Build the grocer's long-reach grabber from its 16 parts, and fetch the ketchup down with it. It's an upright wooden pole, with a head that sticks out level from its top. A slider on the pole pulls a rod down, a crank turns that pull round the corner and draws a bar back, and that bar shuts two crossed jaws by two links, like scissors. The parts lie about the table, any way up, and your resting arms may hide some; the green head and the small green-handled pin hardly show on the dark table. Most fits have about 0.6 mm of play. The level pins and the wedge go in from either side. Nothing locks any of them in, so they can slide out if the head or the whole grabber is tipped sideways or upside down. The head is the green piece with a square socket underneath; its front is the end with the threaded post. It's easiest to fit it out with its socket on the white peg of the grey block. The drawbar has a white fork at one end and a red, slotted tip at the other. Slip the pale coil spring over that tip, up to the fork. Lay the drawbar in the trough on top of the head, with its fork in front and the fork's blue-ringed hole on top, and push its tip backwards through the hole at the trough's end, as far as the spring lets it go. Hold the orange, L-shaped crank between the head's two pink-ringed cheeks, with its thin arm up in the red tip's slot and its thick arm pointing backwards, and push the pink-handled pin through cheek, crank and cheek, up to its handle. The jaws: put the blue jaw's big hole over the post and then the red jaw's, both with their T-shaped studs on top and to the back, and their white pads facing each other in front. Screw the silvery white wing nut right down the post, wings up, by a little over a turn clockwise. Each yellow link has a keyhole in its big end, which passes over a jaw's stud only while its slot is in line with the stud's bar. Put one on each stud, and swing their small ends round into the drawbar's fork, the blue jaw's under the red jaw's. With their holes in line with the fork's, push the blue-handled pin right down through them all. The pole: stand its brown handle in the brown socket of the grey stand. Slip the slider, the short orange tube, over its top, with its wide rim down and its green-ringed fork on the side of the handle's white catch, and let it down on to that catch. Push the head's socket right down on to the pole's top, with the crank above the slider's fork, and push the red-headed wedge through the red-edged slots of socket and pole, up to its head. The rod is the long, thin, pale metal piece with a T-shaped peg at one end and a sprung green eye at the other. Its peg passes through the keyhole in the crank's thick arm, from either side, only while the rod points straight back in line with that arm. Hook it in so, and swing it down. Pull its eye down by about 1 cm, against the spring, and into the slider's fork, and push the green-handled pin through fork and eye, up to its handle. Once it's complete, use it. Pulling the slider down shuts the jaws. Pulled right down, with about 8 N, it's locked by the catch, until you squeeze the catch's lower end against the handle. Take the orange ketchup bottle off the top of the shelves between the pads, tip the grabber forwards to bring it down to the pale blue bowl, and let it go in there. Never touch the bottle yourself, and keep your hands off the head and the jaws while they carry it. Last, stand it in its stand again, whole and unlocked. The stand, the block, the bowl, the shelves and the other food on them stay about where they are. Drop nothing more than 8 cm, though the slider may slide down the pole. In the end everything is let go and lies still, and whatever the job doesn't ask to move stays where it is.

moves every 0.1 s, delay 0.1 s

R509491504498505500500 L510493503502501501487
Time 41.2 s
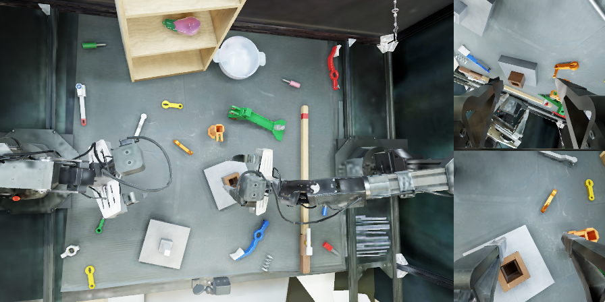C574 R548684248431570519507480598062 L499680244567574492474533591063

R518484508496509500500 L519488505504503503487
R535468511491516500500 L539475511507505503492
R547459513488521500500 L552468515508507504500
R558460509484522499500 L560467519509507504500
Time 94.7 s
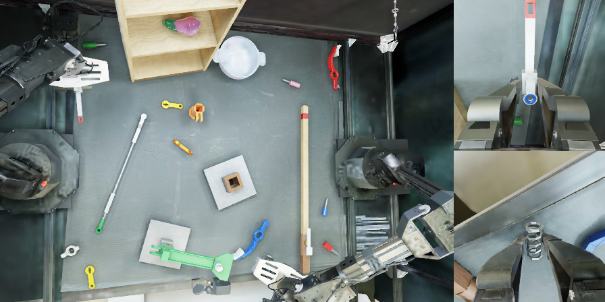C574 R586712182499600499411500545017 L459700301494600507401495489018

R500501500500500500491
R500501500500500500491
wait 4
R500496500 L504492495501499498490
R500492500 L510484490503498496490
R499479500 L519468480506496491490
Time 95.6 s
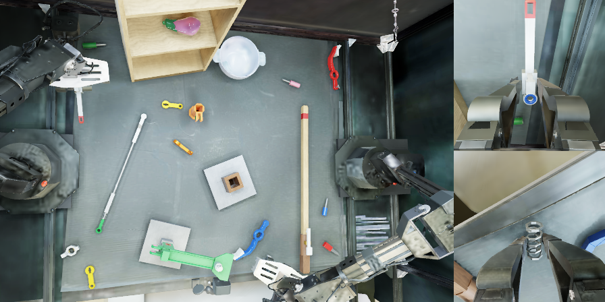C574 R586712182499600499411500545017 L460699300495600507401496489018

R498467500500499501490 L524458472508495487490
R487451503498497504490 L527453464507496484490
R476441506497495507490 L527453460505496482490
R466436514496493510490 L534455462503499480490
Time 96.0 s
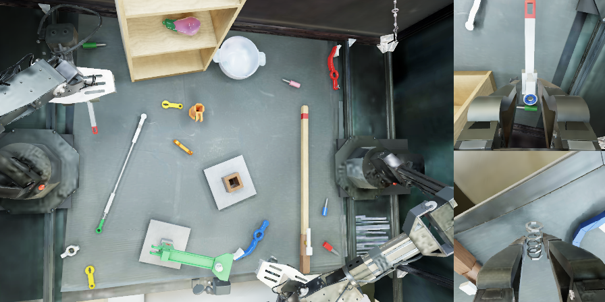C574 R587706183501600500410500543017 L468686293508598516402511484018

R461435519496492511490 L541456467502502478490
R461434524497492512490 L549458474501505478490
R462433527497492513490 L553460478500506478490
R466433530498492514490 L557462483499506479490
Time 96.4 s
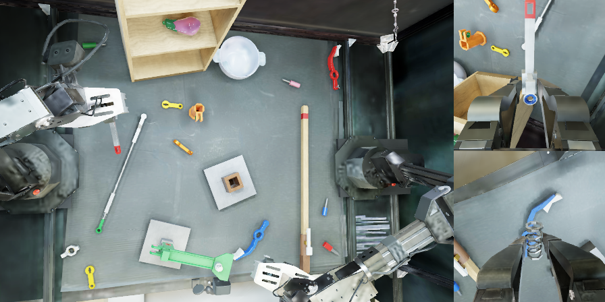C574 R573685191489599496406491532017 L484670280536592519409538486018

R467434533499492514490 L558463485498506480490
R469435537501492515490 L561466486498506482490
R471437540502492515490 L564467486497506482490
R473439544503492516490 L566468485497506482490
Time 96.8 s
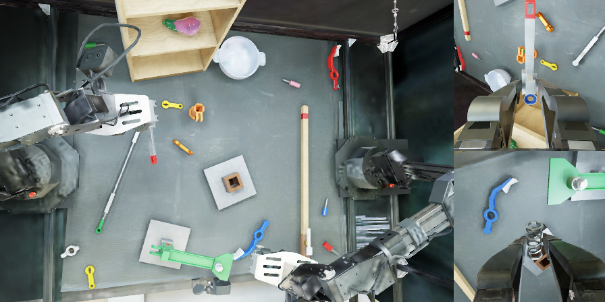C574 R562666203476597495405477521017 L505658274557581513419558493018

R473441547504492516490 L566468486497505482490
R476443550506493516490 L566469483497505482490
R478445551507493516490 L565469481496505482490
R484453542506494513490 L563469479495504482490
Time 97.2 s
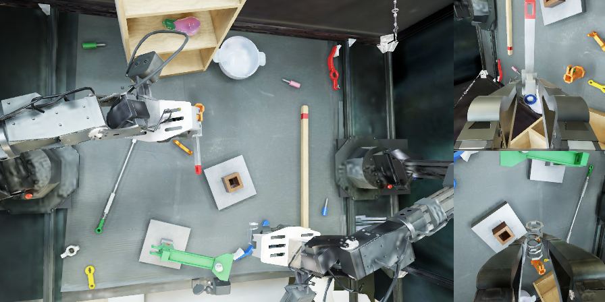C574 R553649219461592497408461507017 L528648269573568506432573496018

R488460534505496511490 L562469479496503483490
R494473517502498507490 L550474482497502485490
R497481507500500505490 L538480485497502488490
R499487500499500503490 L522485493498501493490
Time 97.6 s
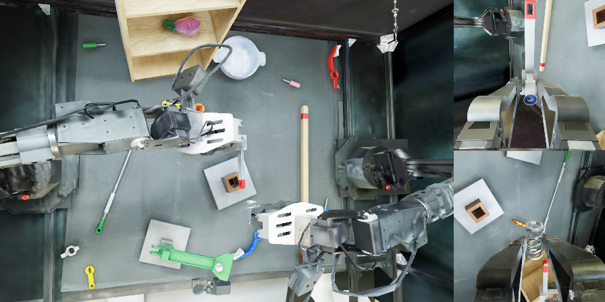C574 R549641230453588500412453500017 L546641263583556500445583495018

R500488499499501503490 L510490499500500496490
R500488500499501503490 L504493501
R500488500 L503493501
R500489499 L502493501
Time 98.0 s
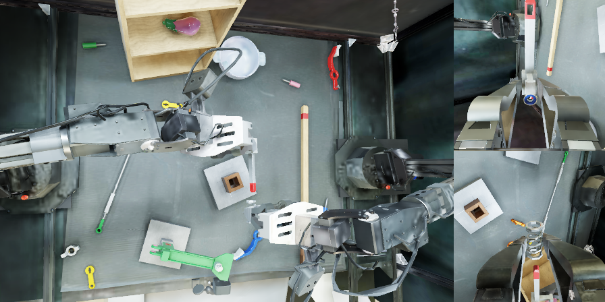C574 R549640230453588500412453500017 L551639261586552499448585494018

R500490500 L502494501
R500490500 L502493501
R500489500 L502493501
R500489500 L502494501
R500490500 L502494501
R500491500 L502494501
R500492500 L502493501
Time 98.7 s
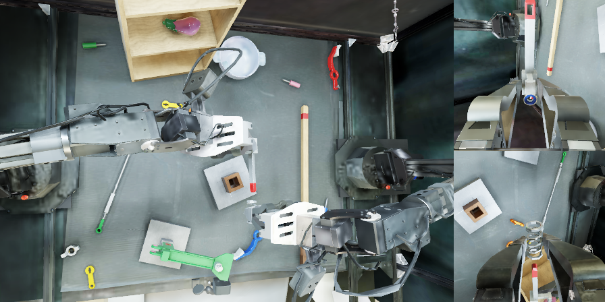C574 R549639230452588500412452500017 L551639261586551499449586494018

R500492500 L501495501
R500492500 L501496500
R500492500 L500497500
R500493500
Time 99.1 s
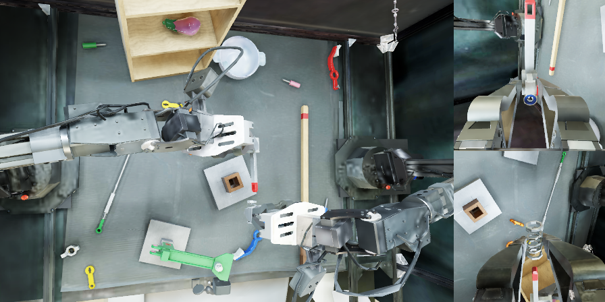C574 R549639230451587500413451500017 L551638261586551499449586494018

R500495500
R501497500
hold
hold
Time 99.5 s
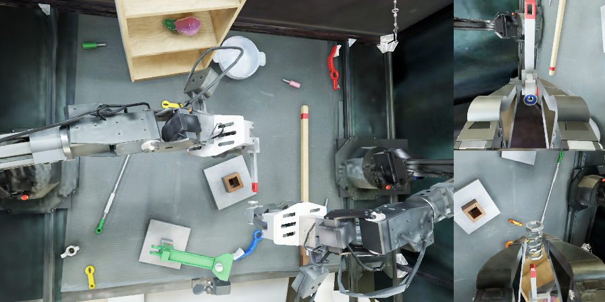C574 R549637230450587499413450501017 L551638261586551499449586494018

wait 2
R501500501501499500490
R502500503
R503500505501497500490
R504502507501497500490
R502505507
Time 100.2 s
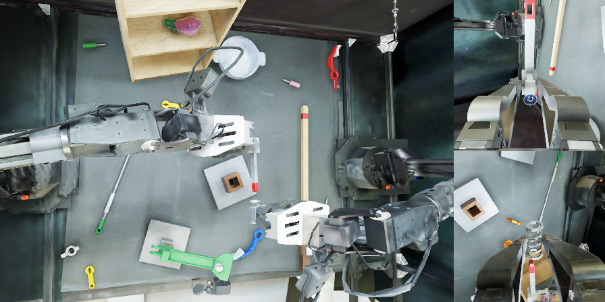C574 R549636231450586499414450499017 L551638261586550499450586494017

R501505505
R500505503
R500504502
R501505502
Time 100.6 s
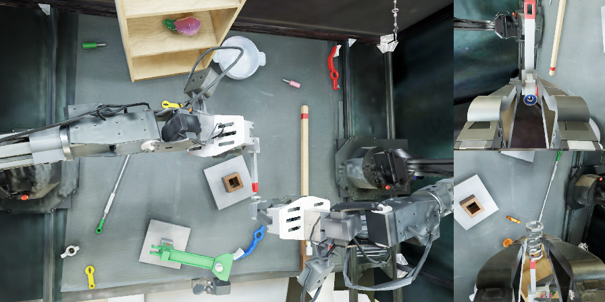C574 R550636232449586499414449499017 L551638261586550499450586494017

R500505501
R500505501
R500504500
R500504500
R500505501
R500504500
R500505500
R500505500
R500504500
R500504500
R500504500
R500503500
R500502500
R500503500
R500502501
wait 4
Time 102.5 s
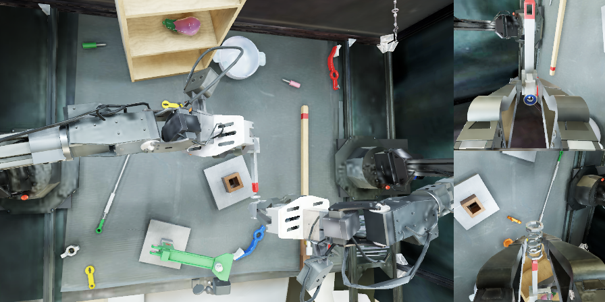C574 R550637233450586499414450498017 L551638261586550499450586494017

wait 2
R500500503
R499500506
R499501512
R500500516
R500499518
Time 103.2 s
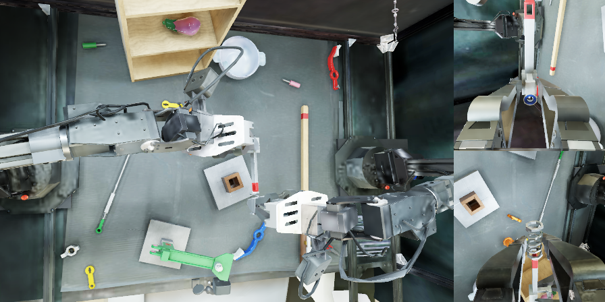C574 R550638235450587498413450498017 L551638261586550499450586494017

R500500521
R499501524
R499500524
R500501523
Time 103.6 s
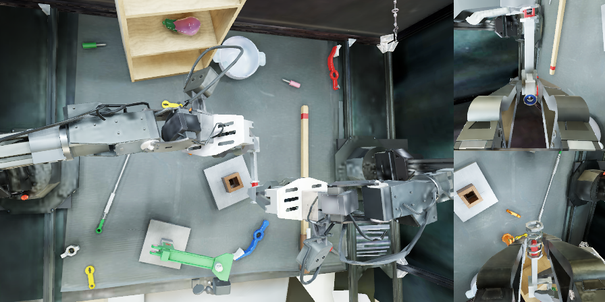C574 R550637241450587498413450497017 L551638261586550500450586494017

R499502522
R499501523
R499501526
R499502528 L501500497
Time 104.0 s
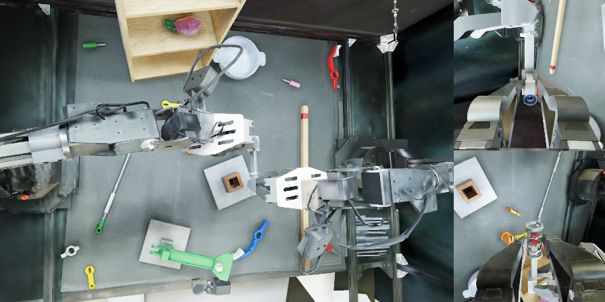C574 R549637244450587496414450496017 L551638262586550500450586494017

R499502527501503500490 L501501497
R499502521501503500490 L501500497
R499502517501503500490 L501500496
R500502512 L501500496
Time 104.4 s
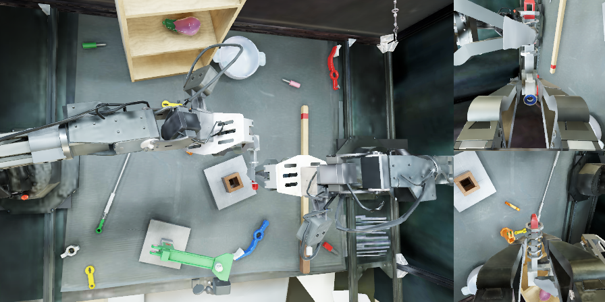C574 R549637249450586496414450497017 L551638262586550500450586495017

R500502510 L500501496
R500501509 L500501496
R499502509 L501500497
R499502508 L500500498
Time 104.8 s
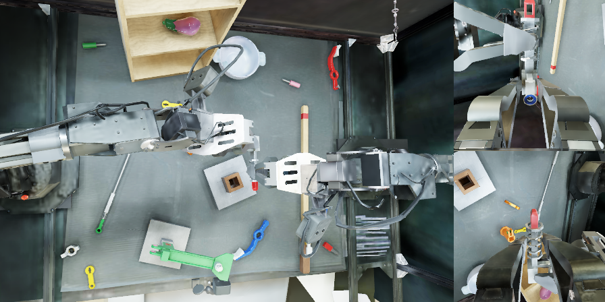C574 R549637250450586496414449497017 L551638262586550500450586495017

R499502508 L500500498
R499502508 L501501498
R499502507 L500501498
R499502506 L500501498
R499502506 L500501498
R500501506 L500500498
R500501506 L500501498
R500501505 L500500498
R500501504 L500500498
R500501503 L500500498
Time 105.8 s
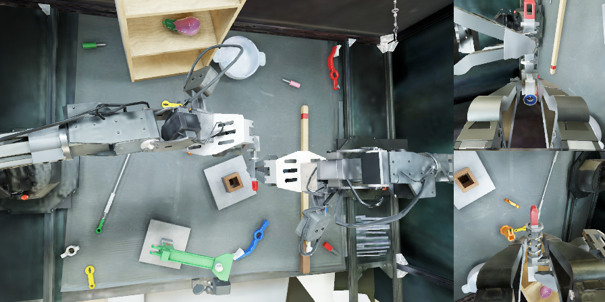C574 R549637251450586497414449498017 L551638262587550500450586495017

R500501503 L500501498
R500501503
R500501503 L500501498
R500501503
R500501502
R500501502
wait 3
R500501501500500499514
R500501501500500499512
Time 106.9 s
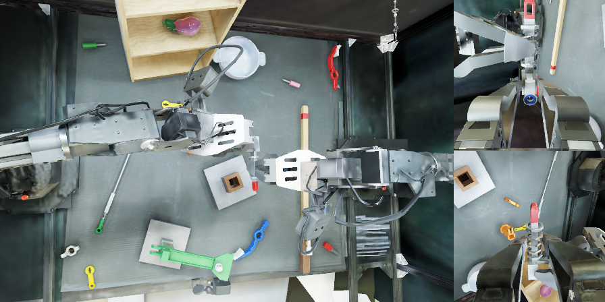C574 R549637252450586498414450498018 L551638261586550499450586494017

R500500497500500500508 L500501502
R499499490 L500500507
R499498490 L500500506
R499498489 L500501506
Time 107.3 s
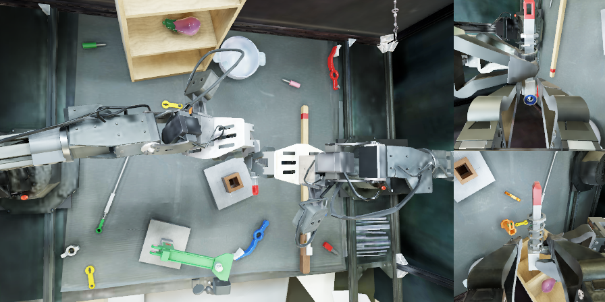C574 R549638255450587500413450498027 L551638260586550498450586494017

R500498488 L500500505
R500498488 L500501505
R500498488 L500500505
R500498488 L500500505
R500498488 L500500505
R500498489 L500500504
R500498490 L500501504
R500498491 L500500503
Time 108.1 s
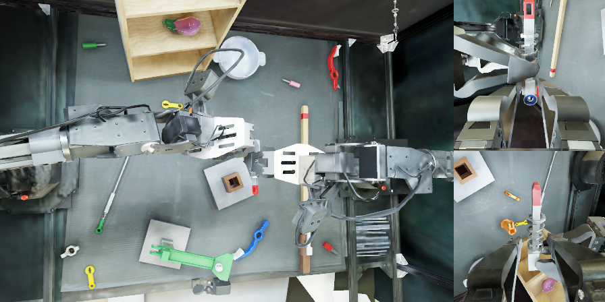C574 R549638255450587501413450499028 L551638260586550499450586494017

R500499493 L500501503
R500499496 L500500503
R500498499 L500500503
R501499499 L500501503
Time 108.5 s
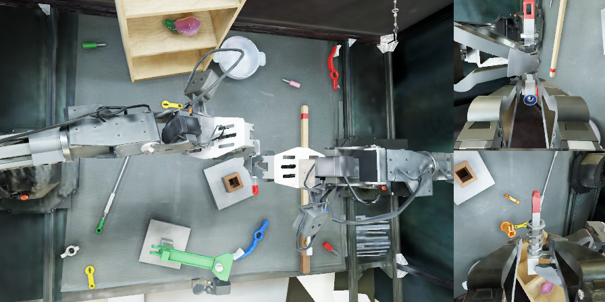C574 R549638253450587500414450498028 L551638260586550499450586494017

R500499498 L500501503
R500499498 L500500503
R501499498 L500501503
R501499498 L500500503
R500499498 L500500503
L500500503
R501499499 L500501503
R501499498 L500501502
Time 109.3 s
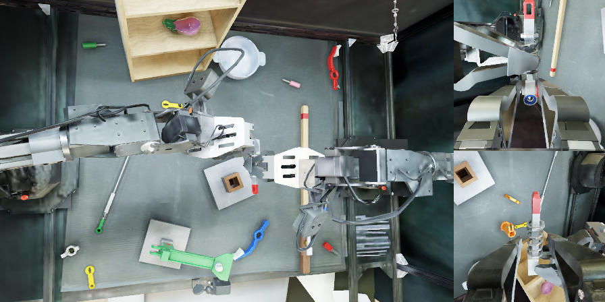C574 R549638253450587500414450498028 L551638260587550499450586494017

hold
R500499498
R502495498
R504492498
R509483498
R513474498
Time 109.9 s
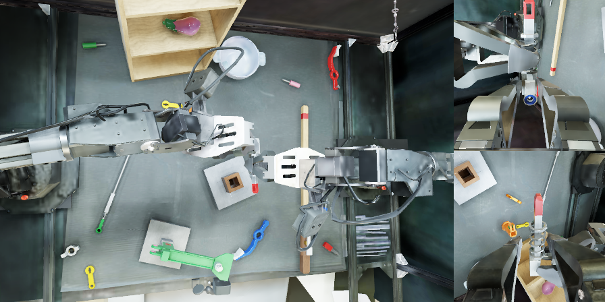C574 R550638253451587500413451498028 L551637261587550499450586494017

R514470498
R513470498
R508480498
R504487499
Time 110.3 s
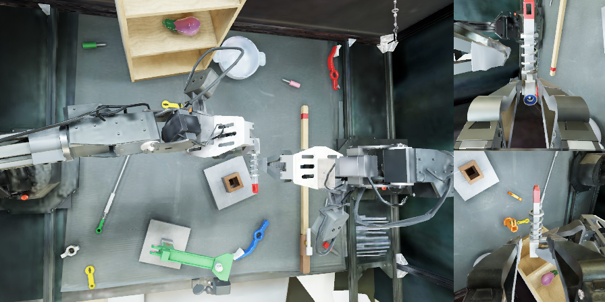C574 R554631253451587500413451498028 L551637261587550499450586494017

R501493498
R501494498
R501494498
R501494499
R501494499
R501494498
R501494499
R501494499
R500495499
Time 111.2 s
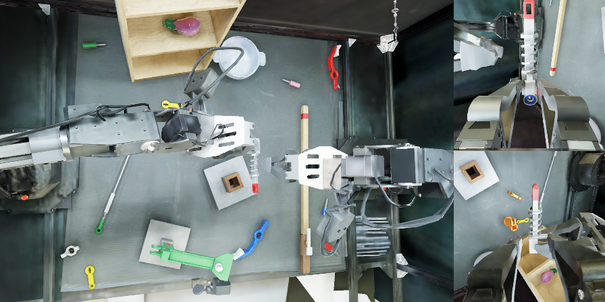C574 R555629253451587500413451498028 L551638261586550499450586494017

R499497499
hold
hold
hold
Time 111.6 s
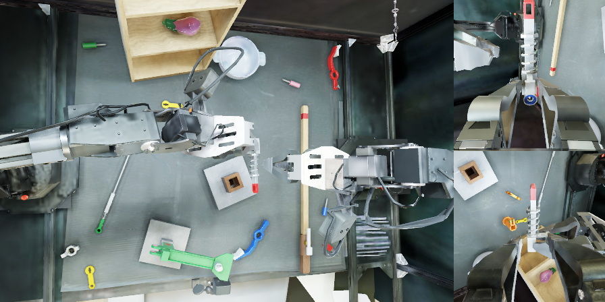C574 R555628252450586499414450498028 L551638261586550499450586494017

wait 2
R510496492499493501500 L500491498500501499490
R519491484500487503500 L499483497501503499490
R536486472500477506500 L497462492504507497490
R547484463500470508500 L494447488507510496490
R554491460499469508500 L491445474510517499490
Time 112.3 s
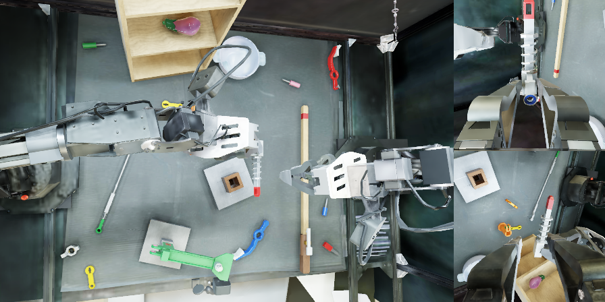C574 R561624248447584492417446485028 L552633259586550497450586497017

R555501461497470506500 L490450460513523502490
R548526471494480495500 L491473442515530508490
R541548481491490485500 L493494430516534512490
R530567495490502473500 L491513426517535515490
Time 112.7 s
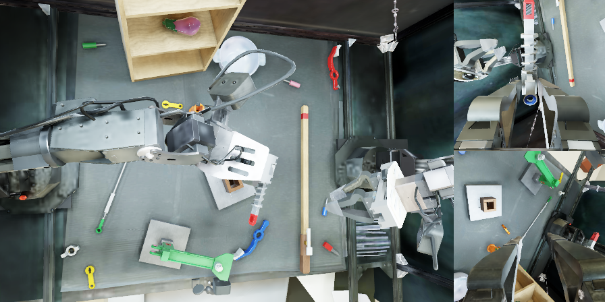C574 R580621234447579470432439459028 L549617248583554483450584522017

R522575506490510465500 L488521427517535515490
R519575513491517460500 L484526430517535515490
R519574516492521458500 L481529434517535515490
R521568518494523458500 L476532438518536515490
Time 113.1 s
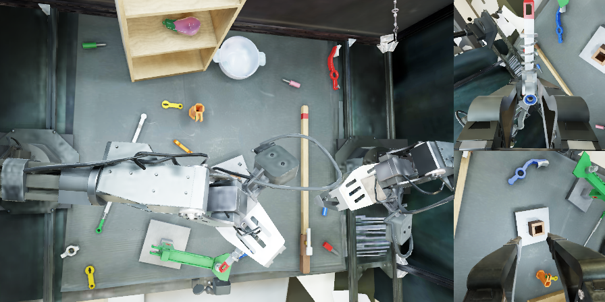C574 R589643234474589463412463471028 L547624223559573465453566558017

R523563519495524458500 L473535441518536515490
R525558517496524458500 L472540447520537514490
R525553516497524458500 L473544452522537513490
R524547512497523459500 L481551466524535512490
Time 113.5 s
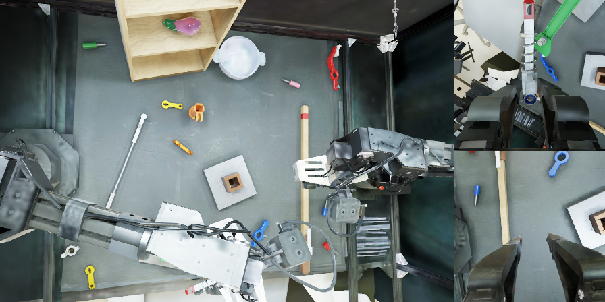C574 R597666241511591460401515505028 L538640200523591466479539590017

R521543509496523459500 L488556478526533510490
R509540500492524461500 L497557493525528507490
R498537493489526463500 L503553502523523505490
R475530484486525474500 L504543505516516503490
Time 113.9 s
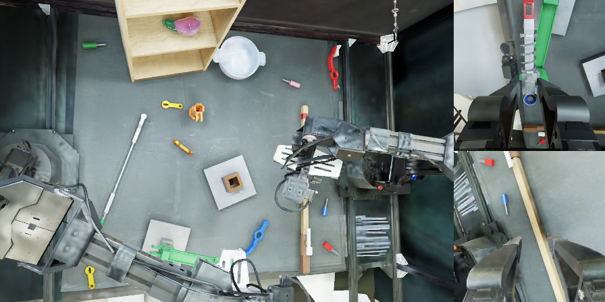C574 R602679243536579451421554529028 L535658192503599487510513599017

R457524478483523484500 L503534505511511502490
R444515474482519497500 L500523503506506501490
R439508474483516506500 L496518502503503501490
R438499474485514512500 L495509501
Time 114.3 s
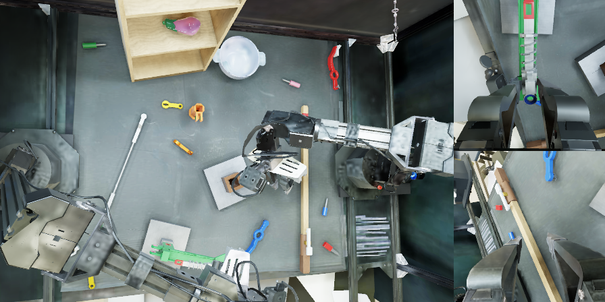C574 R586688234533559426446576536028 L538673194499600502525498597017

R439495475486512514500 L495504501
R441491475487510515500 L494504500
R442488475487510516500 L494504500
R443486477487510516500 L494504500
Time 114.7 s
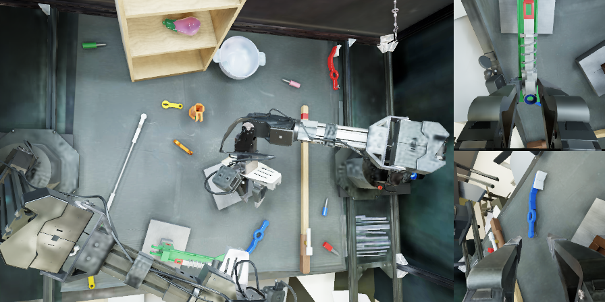C574 R564687226511550414439572534028 L538673194500600502525498597017

R444484478487511516500 L494504500
R445481480487511516500 L494504500
R446479481487511515500 L494504500
R456482486489509512500 L494504500
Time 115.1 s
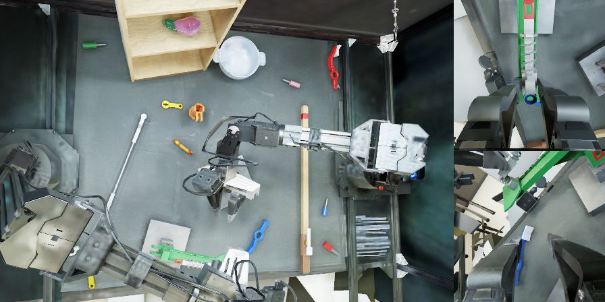C574 R545681218491537407431565532028 L538673194500600502525498597017

R466484489491507510500 L494504501
R481490494495504507500 L494504500
R492494497497502504500 L494504500
R498497499 L494504500
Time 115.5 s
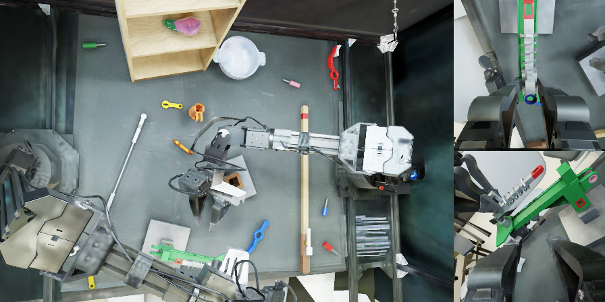C574 R534677215481527406428562532028 L538673194500600502525498597017

R500498499 L494504500
R499497500 L495504501
R500498499 L495504501
R500498499 L495504501
R500498499 L494504500
R500498499 L495504501
L495504501
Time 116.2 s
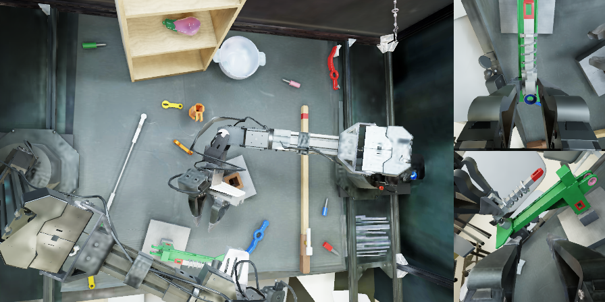C574 R533677215480526406428562532028 L538673194500600502525498597017

L495504501
L494504500
L495504500
L494504500
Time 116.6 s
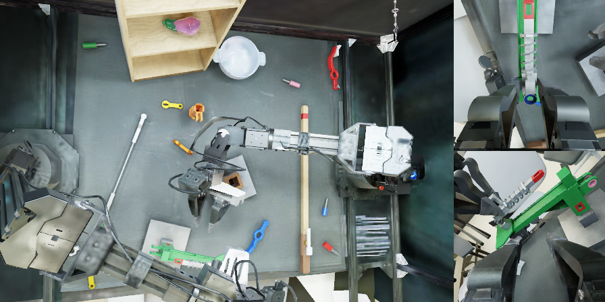C574 R533677214480526405427561532028 L538673194500600502525498597017

L495504501
L494504500
L495504501
L495504501
L494504500
L494504500
L495504501
L494504500
L492507502502501502490
L490510503503500503490
L491509503502500503490
L492508503502501503490
L492509502502501504490
